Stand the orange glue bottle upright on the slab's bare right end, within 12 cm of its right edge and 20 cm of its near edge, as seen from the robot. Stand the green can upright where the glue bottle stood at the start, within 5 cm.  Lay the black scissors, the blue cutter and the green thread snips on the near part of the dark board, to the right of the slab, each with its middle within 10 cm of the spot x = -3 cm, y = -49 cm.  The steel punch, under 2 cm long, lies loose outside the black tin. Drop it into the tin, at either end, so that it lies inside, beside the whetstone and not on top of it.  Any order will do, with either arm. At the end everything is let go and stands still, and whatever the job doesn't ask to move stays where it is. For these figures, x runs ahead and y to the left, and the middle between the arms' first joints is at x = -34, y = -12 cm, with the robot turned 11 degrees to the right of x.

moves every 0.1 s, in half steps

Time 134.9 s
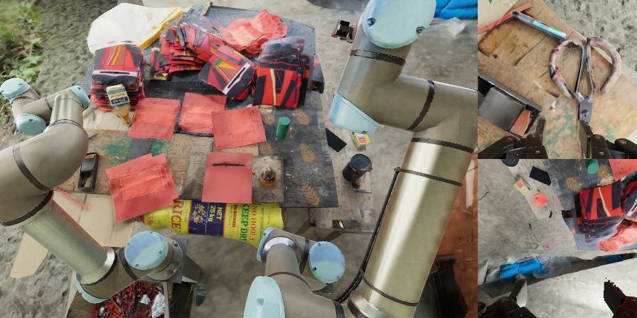C562 R572602381530564570408501538087 L313741397500600500437500578041

L371530484500504500500
L401540488
L421544490
L458544495
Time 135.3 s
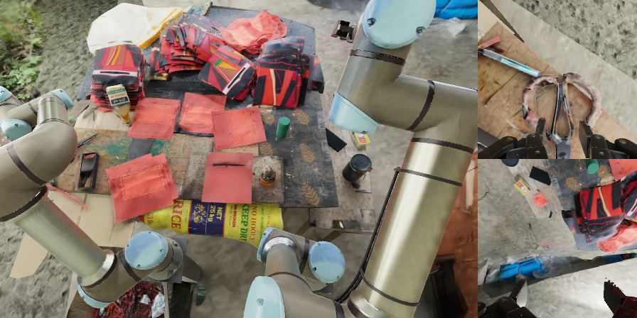C562 R572602381530564570408501538087 L296749395500600499438501579041

L476536498
L494520500
L496510498
hold
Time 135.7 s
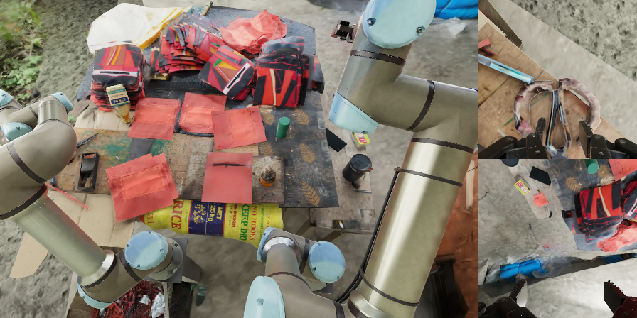C562 R572602381530564570408501538087 L295752395500600500438501579041

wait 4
L502516498
L502532498500496500500
L504548498
L504552498
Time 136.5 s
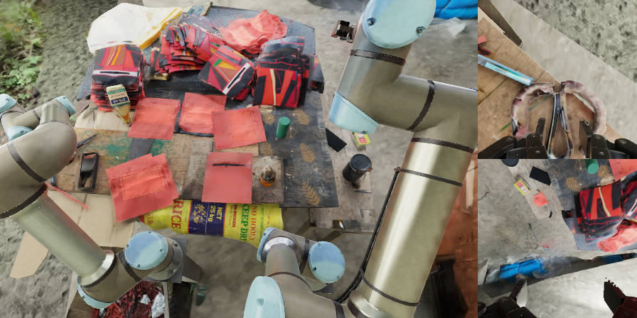C562 R572602381530564570408501538087 L295758395500600500437500578041

L502546498
L502538500
L500520502500500500460
L502510500500500500460
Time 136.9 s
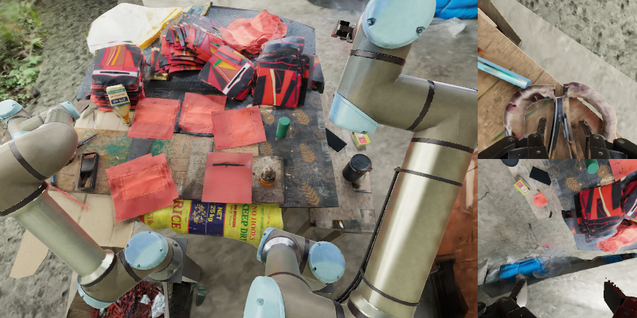C562 R572602381530564570408501538087 L295763395500600500437500578039

L502500502500500500461
L502500500500500500474
L502484500500500500474
L502468500500500500474
L500444502
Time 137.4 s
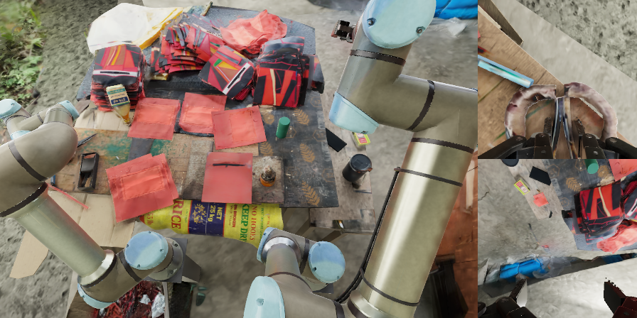C562 R572602381530564570408501538087 L295761394500600499437501578027

L498432506
L498442504
L500456504
L500478502
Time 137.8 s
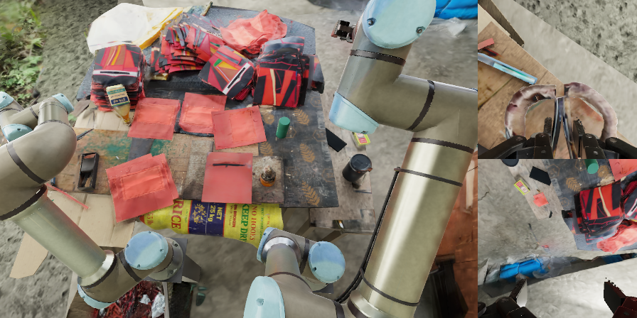C562 R572602381530564570408501538087 L295752394500600499437501578027

L500486504
L500494502
L500494502
L500494502
L500494502
L500496502
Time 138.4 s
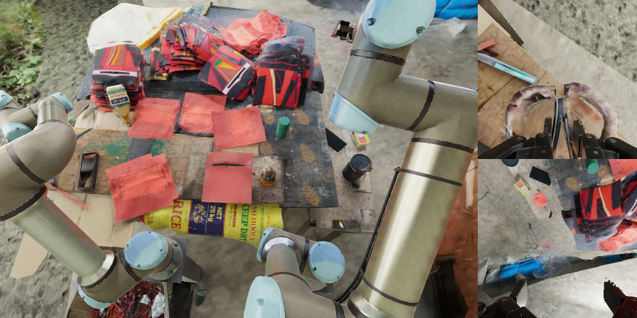C562 R572602381530564570408501538087 L295751394500600500437500578027

hold
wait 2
L516496499500498500490
L532494497
L567490489500494500490
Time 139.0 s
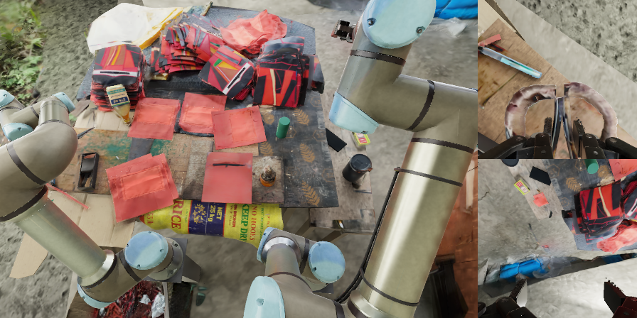C562 R572602381530564570408501538087 L298751394500600500436500577027

L589488485500492500490
L622482480500488500490
L638478479500488500490
L652476476500486500490
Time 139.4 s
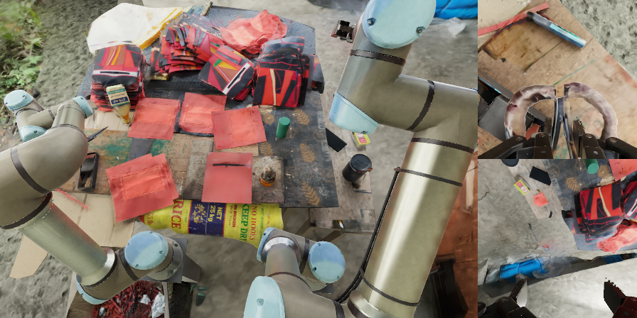C562 R572602381530564570408501538087 L320747391500600500431500572027

L654476476500486500490
L654478476500486500490
L654478476500486500490
L654478476500486500490
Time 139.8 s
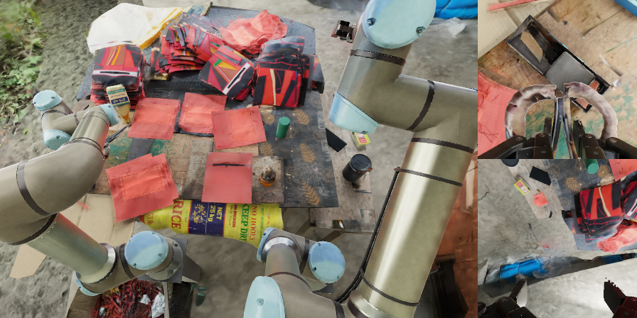C562 R572602381530564570408501538087 L348742387500600500425500566027

L654476476500486500490
L654478476500486498490
L655478474500486498490
L657478474500486500490
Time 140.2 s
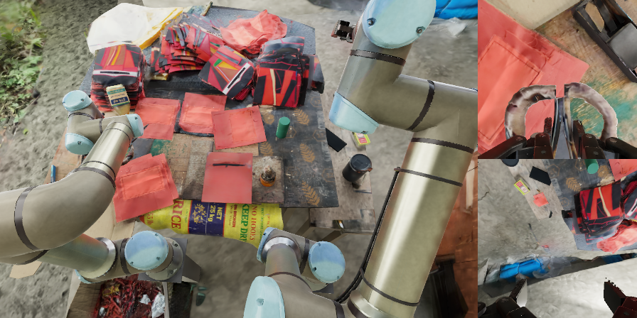C562 R572602381530564570408501538087 L376738383500600500419500559027

L655478474500488500490
L652478476500486500490
L653478474498486500490
L655478474498486500490
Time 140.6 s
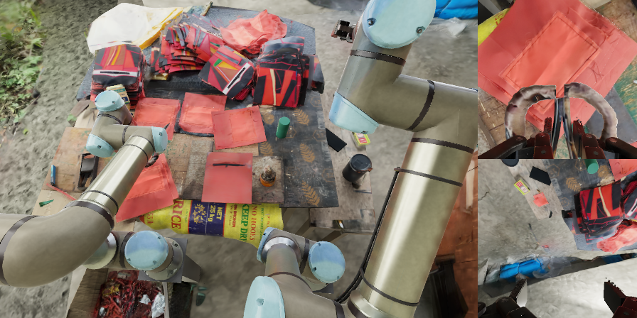C562 R572602381530564570408501538087 L404733378500600500414500551027

L655478474498488500490
L653480474500486500490
L655478474500486500490
L653480474500486500490
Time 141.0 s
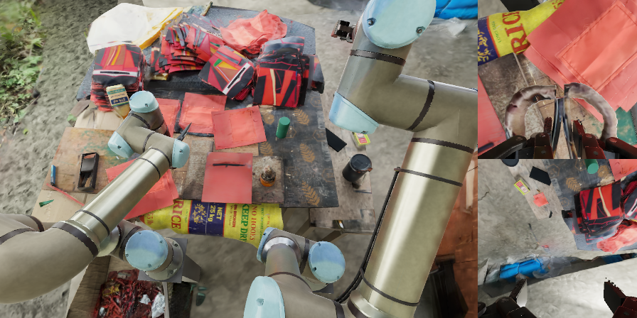C562 R572602381530564570408501538087 L432729374500600500410500544027

L653478474500486500490
L652476476500486500490
L654476476500486500490
L654476478498486500490
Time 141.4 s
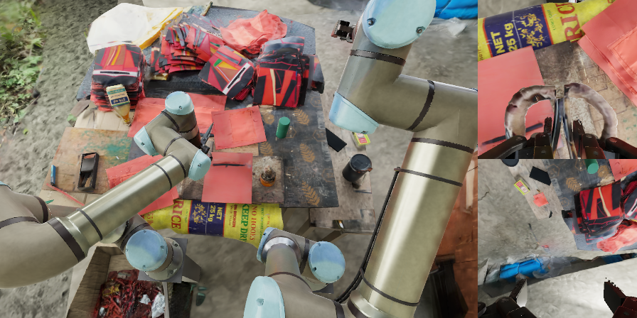C562 R572602381530564570408501538087 L460724370500600500407500536027

L654478476498486500490
L654478476498486500490
L655478474500486502490
L654478476500486502490
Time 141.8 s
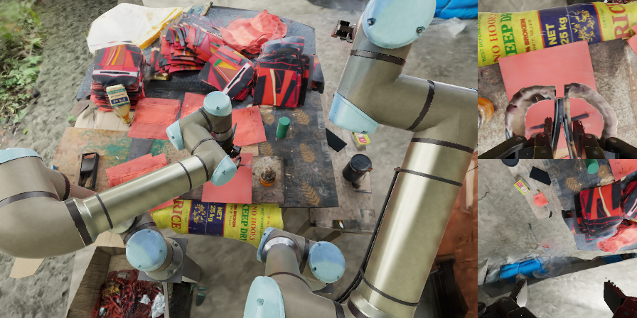C562 R572602381530564570408501538087 L488720365500600500404500527027

L652478476500486502490
L652480476500488500490
L654478476500486500490
L654480476500486500490
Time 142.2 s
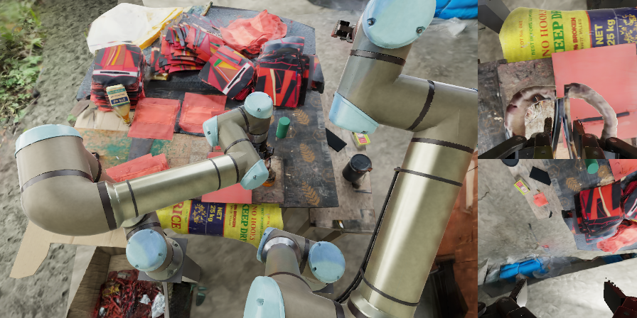C562 R572602381530564570408501538087 L516715361500600500402500519027

L654480476500486502490
L652490476500488502490
L654496476500486500490
L648526478500486500490
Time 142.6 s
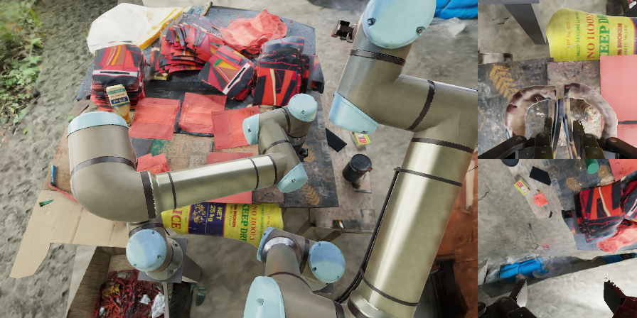C562 R572602381530564570408501538087 L544713357500600500401500510027

L646548478498486500490
L620592482498492502490
L600618484
L559642489
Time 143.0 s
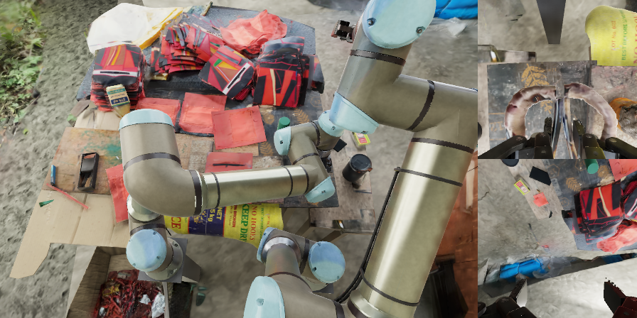C562 R572602381530564570408501538087 L564725354500600500400500506027

L539644493
L512630497
L506614498
L498590498
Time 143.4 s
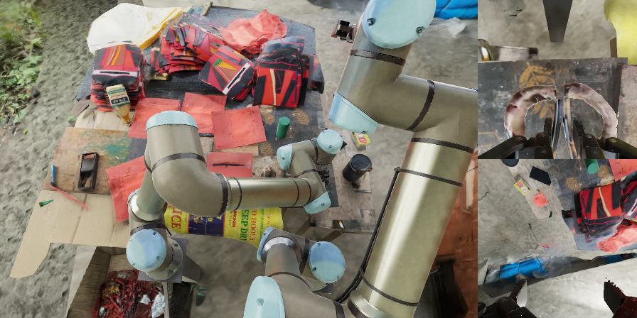C562 R572602381530564570408501538087 L569748353500600500400500506027

L498576500
L498554498
L498542500
L498524500500500500515
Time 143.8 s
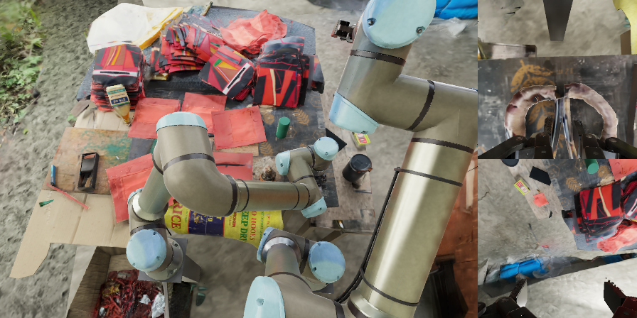C562 R572602381530564570408501538087 L569758353500600500400500506027

L496514500500500500515
L496506500500500502515
L496506500500500502507
L498504500
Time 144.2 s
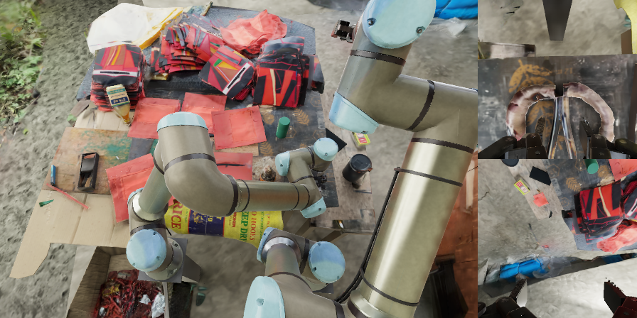C562 R572602381530564570408501538087 L569759353500600500400500506041

L498506500
L498504500
L498504500
hold
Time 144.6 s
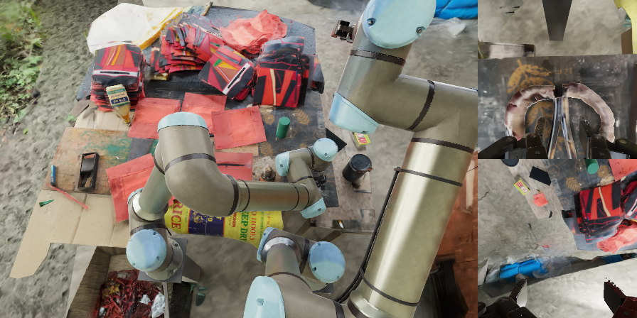C562 R572602381530564570408501538087 L569760353500600500400500506041

hold
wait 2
L500482500
L500462500
L502420500
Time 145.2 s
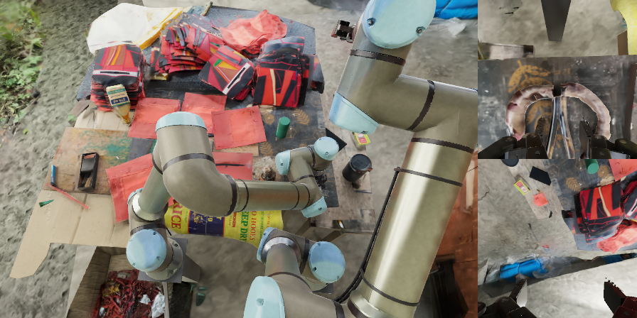C562 R572602381530564570408501538087 L568756353499600500400499506041

L502394500
L492362501
L480350500
L446350504500500498482
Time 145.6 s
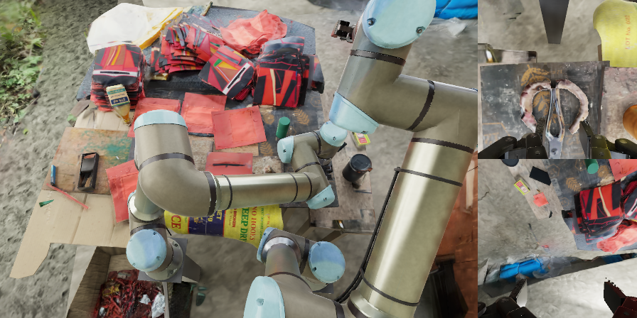C562 R572602381530564570408501538087 L566733353499600500400499506040

L417364505500498498482
L379404508500496498484
L361434509500494500500
L343474509
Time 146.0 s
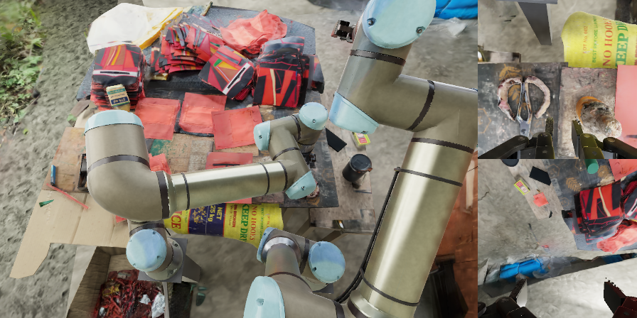C562 R572602381530564570408501538087 L548717354500600500400500504023

L343492509500494500500
L339510507500494498500
L341512509500492498500
L341514507500494498500
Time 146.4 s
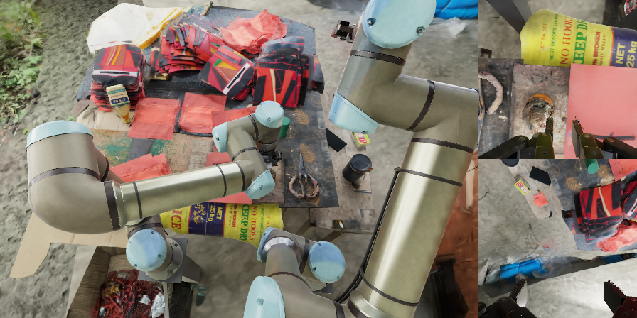C562 R572602381530564570408501538087 L516718356500600500400500500023

L341514509500494500500
L341514507500494500500
L341514509500494500500
L341516507500494500500
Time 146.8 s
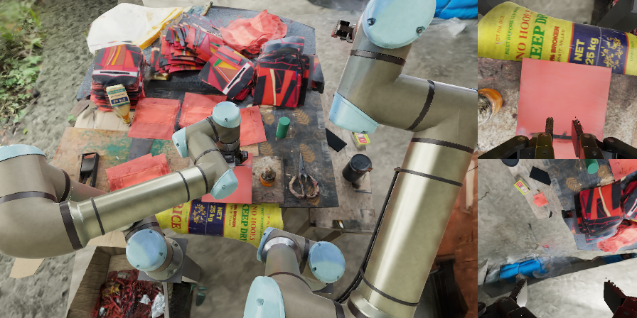C562 R572602381530564570408501538087 L487721357499600499400499496023

L341516507500494498500
L339516507500494498500
L339516507500494498500
L341516507500494500500
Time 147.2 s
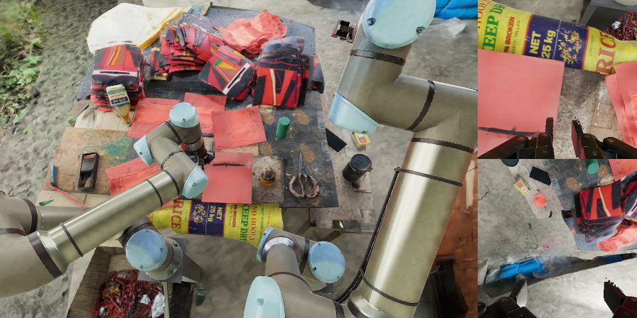C562 R572602381530564570408501538087 L461724359500600500400500493023

L341518507500494500500
L341518507500494500500
L339518507500494500500
L341516507500494500500
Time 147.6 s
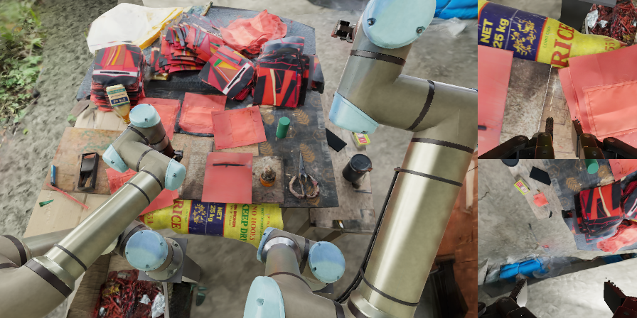C562 R572602381530564570408501538087 L433727360500600499401500489023

L341516507500494500500
L341518507500494500500
L341518507502494500500
L341514509502494500500
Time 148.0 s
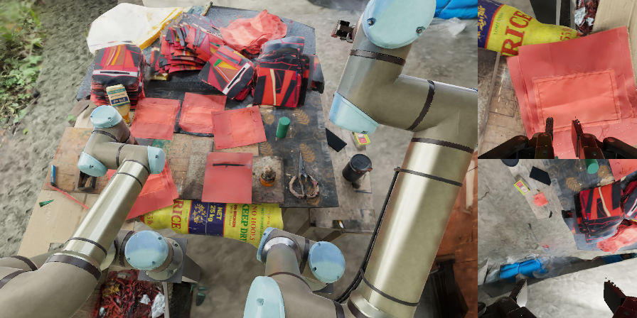C562 R572602381530564570408501538087 L400731361500600500401500485023

L341514507502494500500
L339514509500494500500
L341516507500494500500
L341516509500494500500
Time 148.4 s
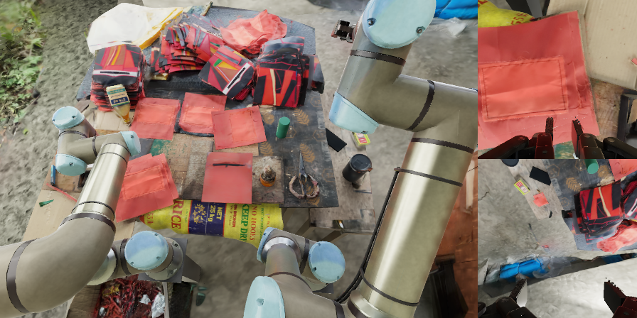C562 R572602381530564570408501538087 L375733363500600500402500482023

L341516507500494500500
L339516509500494500500
L339516509500494500500
L339516509502494500500
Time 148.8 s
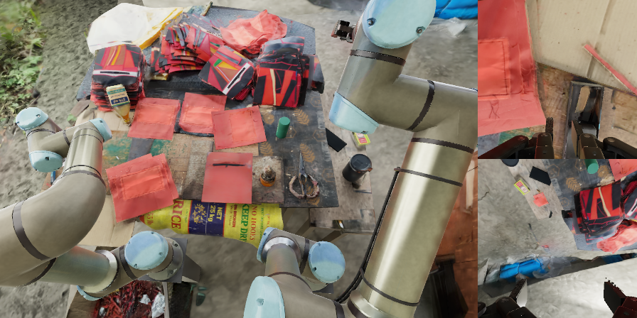C562 R572602381530564570408501538087 L342737364500600499402500478023

L341516507502494500500
L341518507500494500500
L343522507500494500500
L355528506
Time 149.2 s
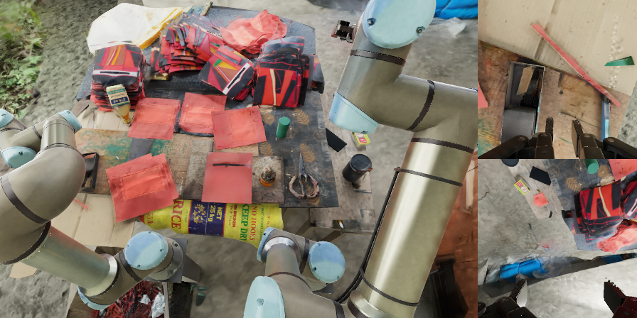C562 R572602381530564570408501538087 L314740366500600500403500474023

L367534503500494500500
L399542504
L419548504
L458544503
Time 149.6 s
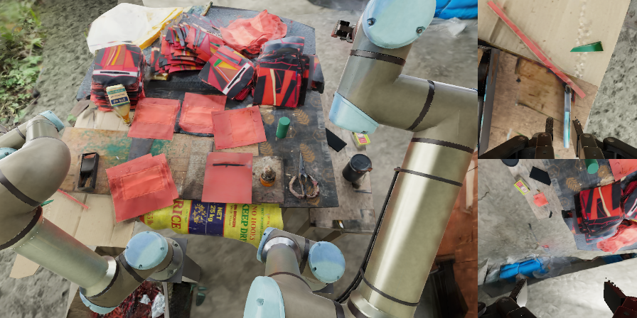C562 R572602381530564570408501538087 L296748367500600499404500472023

L476538502
L496520500
L498512498
hold
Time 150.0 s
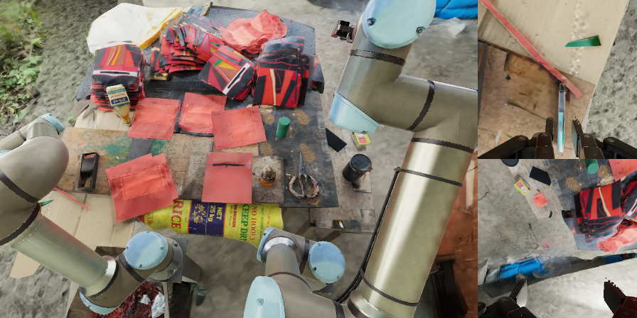C562 R572602381530564570408501538087 L295752367500600499404500472023

hold
L500514500
L500528502
L500542502
L500544502
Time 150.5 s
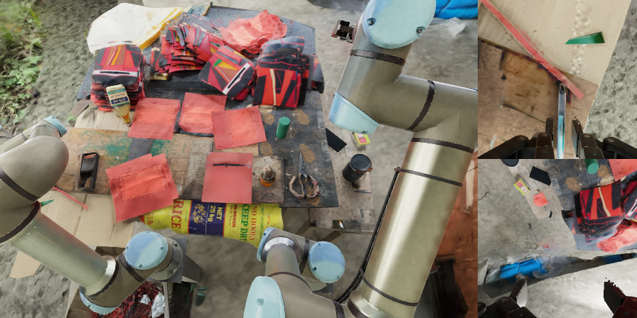C562 R572602381530564570408501538087 L295757367500600500404500472023

L502540500
L502534500
L502520500500500500477
L500510502500500500477
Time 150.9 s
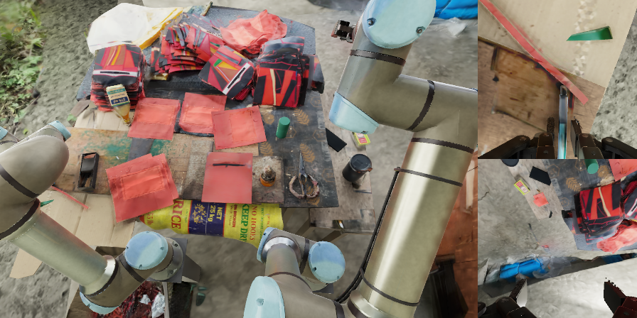C562 R572602381530564570408501538087 L295762367500600499404500472021

L500500502500500500480
L500500502500500500492
L500486500500500500492
L500470500500500500492
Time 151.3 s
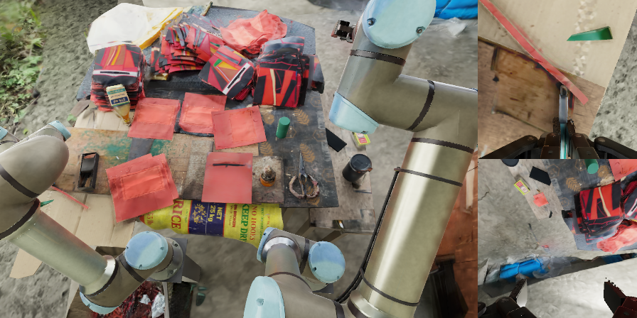C562 R572602381530564570408501538087 L295762367500600499404500472009

L500450502
L498438504
L500448502
L500460502
